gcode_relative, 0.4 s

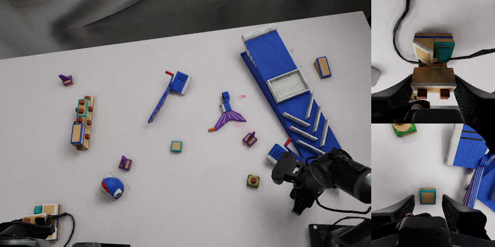R 139 -239 41, 0 1 -100, 79 -61 0, 48. L 116 468 72, 50 2 -87, -3 100 1, 63. Camera -4 -1 843, 42 6 -91, -8 -99 -10

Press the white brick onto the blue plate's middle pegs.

T1 G91 G1 X0.0 Y0.0 Z0.0 A0.0 B0.0 C0.0 S47.6
T2 G91 G1 X0.2 Y0.1 Z-9.1 A-0.1 B-0.1 C0.1 S22.4
